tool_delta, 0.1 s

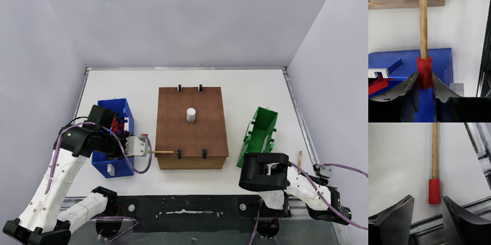R 466 883 244, 26 57 78, 94 2 -33, 36. L -200 728 316, 48 85 20, 0 23 -97, 18. Camera 944, 0 86 51, 100 0 0

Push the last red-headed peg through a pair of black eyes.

R488507513499499499499 L503502505501501499482
